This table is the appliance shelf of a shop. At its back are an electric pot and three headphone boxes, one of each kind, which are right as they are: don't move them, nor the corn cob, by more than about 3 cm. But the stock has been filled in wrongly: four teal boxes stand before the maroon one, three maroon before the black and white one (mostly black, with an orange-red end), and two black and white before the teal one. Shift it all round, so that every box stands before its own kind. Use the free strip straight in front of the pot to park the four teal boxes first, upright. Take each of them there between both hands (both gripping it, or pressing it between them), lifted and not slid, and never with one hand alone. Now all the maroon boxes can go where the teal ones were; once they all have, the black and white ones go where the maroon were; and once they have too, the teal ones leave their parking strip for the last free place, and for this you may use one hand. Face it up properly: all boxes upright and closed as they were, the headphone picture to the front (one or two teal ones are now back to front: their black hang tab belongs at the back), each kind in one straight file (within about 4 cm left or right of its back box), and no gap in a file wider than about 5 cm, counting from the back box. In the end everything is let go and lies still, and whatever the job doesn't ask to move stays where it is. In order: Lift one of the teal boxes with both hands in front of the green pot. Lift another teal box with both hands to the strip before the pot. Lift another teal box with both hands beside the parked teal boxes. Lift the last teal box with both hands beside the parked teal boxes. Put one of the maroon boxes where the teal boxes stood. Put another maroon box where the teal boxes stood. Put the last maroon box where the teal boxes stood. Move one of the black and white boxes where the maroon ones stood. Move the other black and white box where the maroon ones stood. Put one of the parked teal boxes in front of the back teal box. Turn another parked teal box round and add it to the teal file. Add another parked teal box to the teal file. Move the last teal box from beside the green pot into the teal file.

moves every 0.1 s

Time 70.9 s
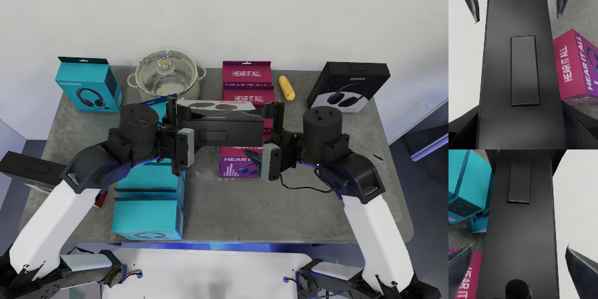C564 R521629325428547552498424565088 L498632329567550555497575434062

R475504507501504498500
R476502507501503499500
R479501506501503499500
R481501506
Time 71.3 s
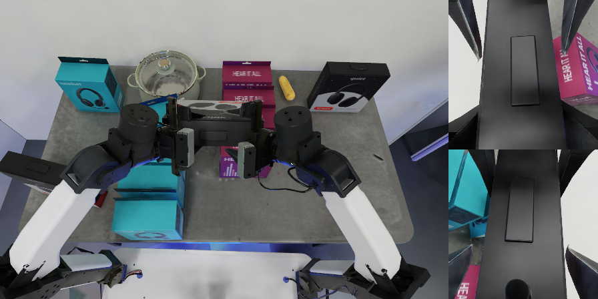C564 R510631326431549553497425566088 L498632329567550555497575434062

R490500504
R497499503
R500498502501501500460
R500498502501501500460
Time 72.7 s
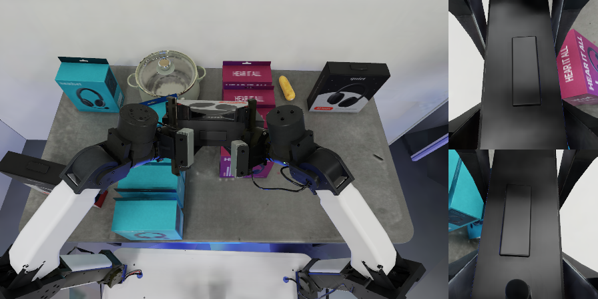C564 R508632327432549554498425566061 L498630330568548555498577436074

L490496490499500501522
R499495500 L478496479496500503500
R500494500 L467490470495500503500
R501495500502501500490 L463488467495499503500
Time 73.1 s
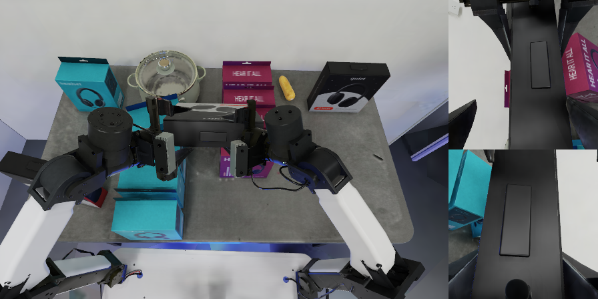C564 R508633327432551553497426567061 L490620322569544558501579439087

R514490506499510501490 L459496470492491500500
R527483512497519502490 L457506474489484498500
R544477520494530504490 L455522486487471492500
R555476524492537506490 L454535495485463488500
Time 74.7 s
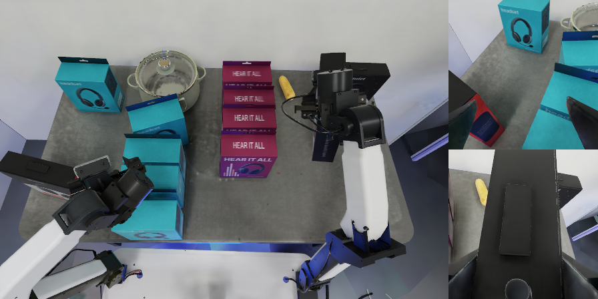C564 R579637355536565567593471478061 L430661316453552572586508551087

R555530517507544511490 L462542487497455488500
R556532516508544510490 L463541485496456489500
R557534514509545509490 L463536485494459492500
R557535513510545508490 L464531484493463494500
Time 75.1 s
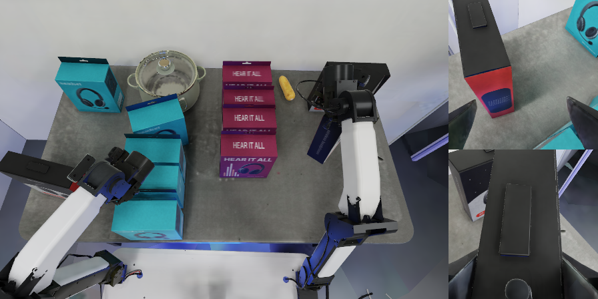C564 R598652361556569547572487432061 L418674314433562539547495588087

R556537511510544506490 L468521486492473497500
R557537508510544505490 L471513488491481500500
R554535504510541503490 L481506489491491502500
R551533502509538501490 L490504489492497503500
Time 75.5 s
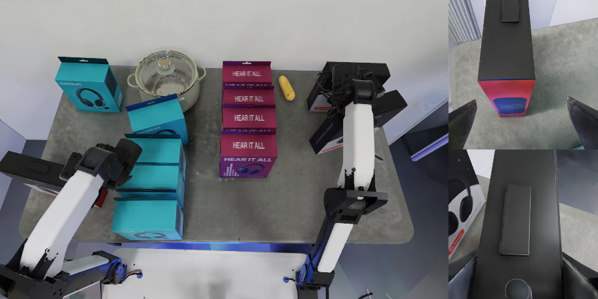C564 R616668367565572524531503405061 L410679313429566523526495596087

R540523499506528499490 L495502488492500503500
R530516497504521497490 L495502488492500503500
R518505494501512496490 L495502488492500503500
R511498494500506495490 L495502488492500503500
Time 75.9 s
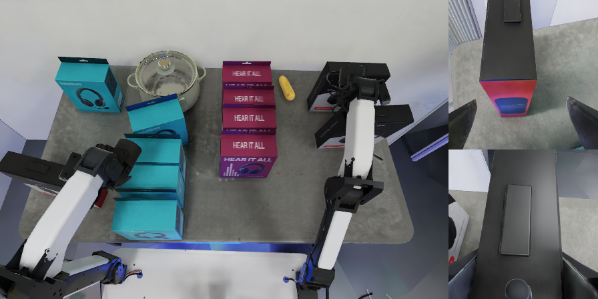C564 R624675368567573514511510401061 L410679312429567522526496597087

R508495493498503494490 L496502490493500503500
R508494493498503494490 L497501493495500502500
R507492493498503494490 L498500496497500502500
R507492493498503494490 L498500498
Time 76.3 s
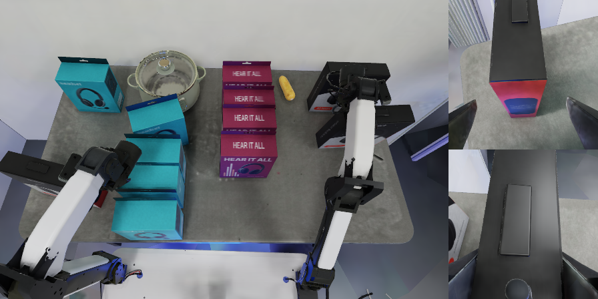C564 R624674367568572514510510401061 L409679310427566518526502597087

R507496494498502495490
R504501497498501497490
hold
R501496500
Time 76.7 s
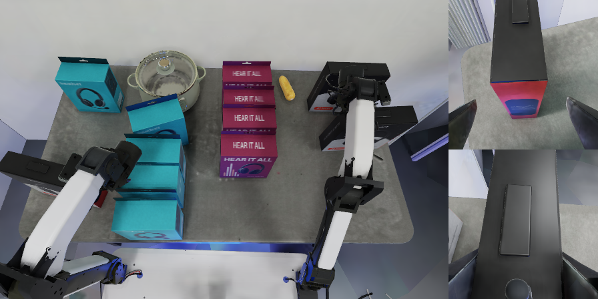C564 R625675366570570511509507401061 L409679310427566518526502597087

R501497500
hold
hold
hold
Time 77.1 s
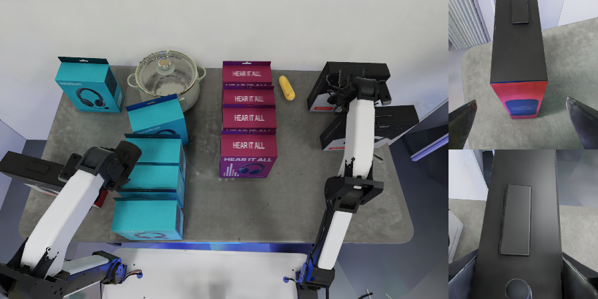C564 R626674366571570511509507401061 L409679310427566518526502597087

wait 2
R500508500497501498490 L490504504500501498500
R500518499493501496490 L479508509500502497500
R500524500492501496490 L470510512500502496500
R500526501493500497490 L467512512500502495500
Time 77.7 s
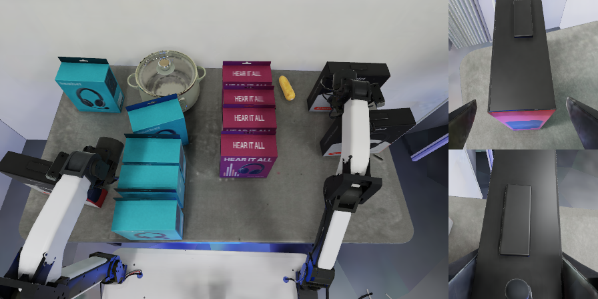C564 R625680366574568506508500400061 L399682311428568516525503597087

R501520501496500498490 L469511511500502495500
R501515501 L472510511501503495500
R500509499 L475508511501503496500
R501509500 L478506511501502497500
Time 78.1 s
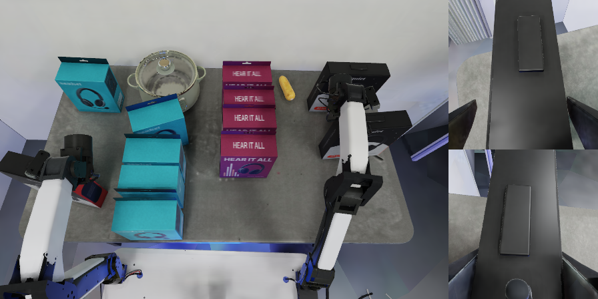C564 R625683366575566506509499400061 L387686313431571515525503597087

R501509500498501501527 L481505510501502497500
R501509500498501501527 L482505509501501498500
R500510500498501502523 L490503507
R497513500497500504505 L498501506
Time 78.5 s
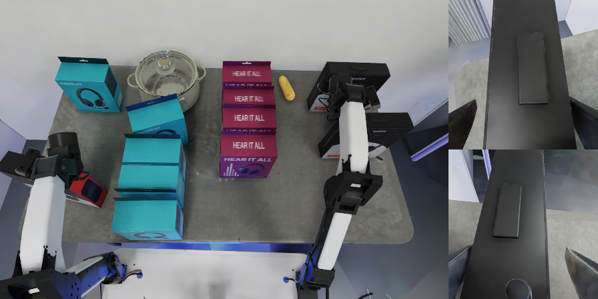C564 R626682366577564505507499400087 L382688314432572514525504597087

R496512500497499504500 L501499505503501499460
R496509499497499504500 L501499505503501499460
R494495500500498503500 L501500504502501499460
R492480501502497501500 L501500502501501499460
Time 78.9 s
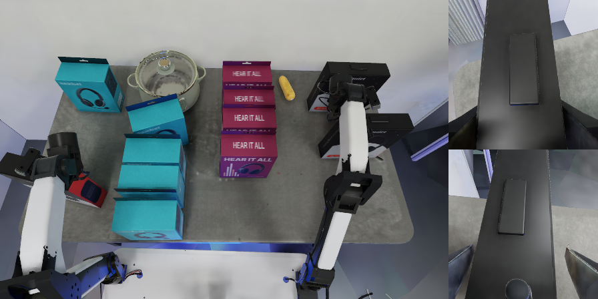C564 R625682366575566506508499400087 L382688314432572515525504597062

R489458505509492497500 L501488502501502499460
R488442507515488494500 L502475502500504499460
R475438500513475490500 L509456507501515504490
R462441493508465487500 L513443512502523510490
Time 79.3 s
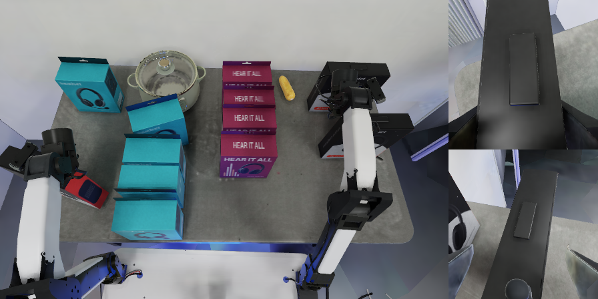C564 R620668366575562524524509403087 L384682315436574519533505594062

R454450489503458484500 L521440516504532513490
R454458487500457482500 L526443518504536514490
R454464484499457481500 L530447518504539515490
R454465483499457480500 L531447520506539516490
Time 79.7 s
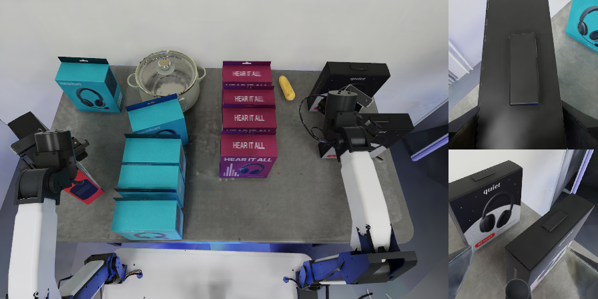C564 R600653358558549566576497436087 L396662322445565552575511565062

R454466482501457479500 L532448519507538516490
R454468481502457479500 L533448519508538516490
R453470479503458479500 L535448518509538517490
R453471477503458479500 L537447518511538517490
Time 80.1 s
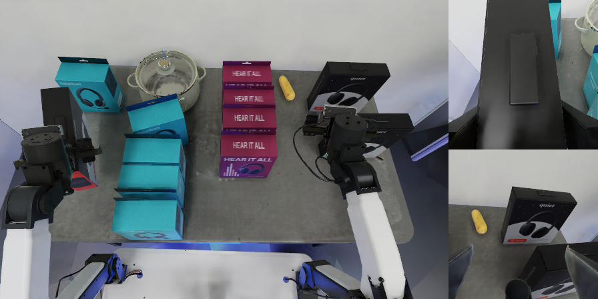C564 R583645350525540588596475484087 L409648327467555576594525523062

R453472476504458479500 L540447517512538517490
R453474475505457479500 L542447516512538518490
R453477473506457479500 L545449514513538519490
R453478471506458479500 L547451514513538519490
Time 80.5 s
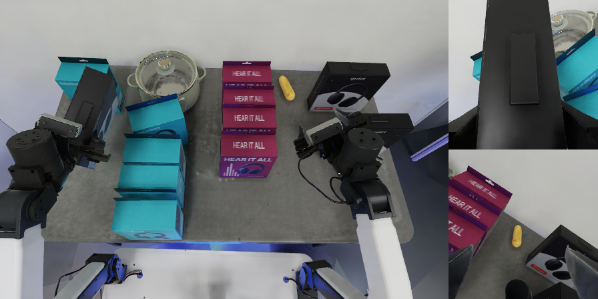C564 R566638341484537592582453533087 L425635332497547588588543480062

R454477470508458480500 L550455512513538519490
R455478469508458481500 L553459510512537519490
R456479468509458481500 L559466507512537519490
R457481467509458481500 L565472505512537519490
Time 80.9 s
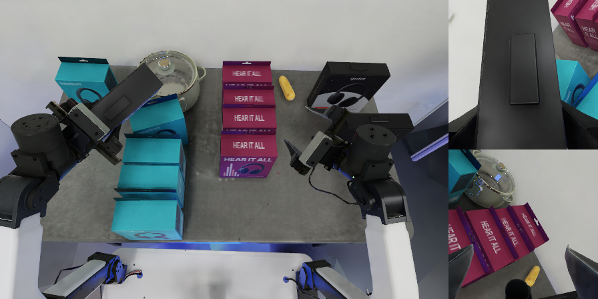C564 R550632332447539576542435563087 L446627336527545585558563448062

R460483469509461484500 L570481500511536516490
R464485471509464486500 L574486497509534513490
R474488478508473490500 L575493493508531509490
R481490483507480493500 L574495491508529506490
